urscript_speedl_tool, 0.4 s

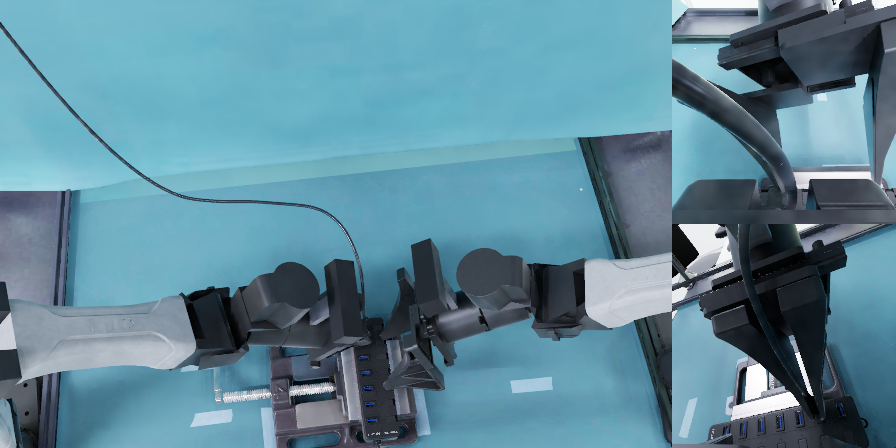R 73 872 208, -88 45 -17, -1 35 94, 74. L 35 882 239, 85 51 9, 11 0 -99, 6. Camera 963, 0 91 42, 100 0 0

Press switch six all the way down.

speedl(in_tool([0.000, 0.000, 0.005, 0.00, 0.00, 0.00]), a=5) # right
rq_move(1) # right
speedl(in_tool([-0.023, 0.003, -0.002, 0.00, -0.07, -0.01]), a=5) # left
rq_move(255) # left
